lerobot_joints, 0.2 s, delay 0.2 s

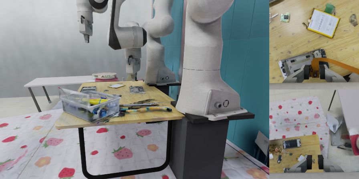R joints 19 -18 -28 -147 -11 130 49, 413 -319 265, -1 0 -100, -9 -100 0, 12. L joints -24 20 -36 -150 33 162 -24, 154 -130 55, -5 2 -100, -36 -93 0, 19. Camera 297 720 198, -16 -96 -23, -99 17 0
{"right_j1.pos": 18.8, "right_j2.pos": -18.4, "right_j3.pos": -27.9, "right_j4.pos": -147.3, "right_j5.pos": -10.9, "right_j6.pos": 129.9, "right_j7.pos": 49.1, "right_grip.pos": 16, "left_j1.pos": -23.7, "left_j2.pos": 20.4, "left_j3.pos": -36.0, "left_j4.pos": -150.1, "left_j5.pos": 32.9, "left_j6.pos": 161.6, "left_j7.pos": -24.1, "left_grip.pos": 25}

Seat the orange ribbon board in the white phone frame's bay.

{"right_j1.pos": 18.8, "right_j2.pos": -18.4, "right_j3.pos": -27.9, "right_j4.pos": -147.3, "right_j5.pos": -10.9, "right_j6.pos": 129.9, "right_j7.pos": 49.1, "right_grip.pos": 19, "left_j1.pos": -24.7, "left_j2.pos": 11.6, "left_j3.pos": -29.0, "left_j4.pos": -162.0, "left_j5.pos": 34.7, "left_j6.pos": 170.3, "left_j7.pos": -37.4, "left_grip.pos": 20}
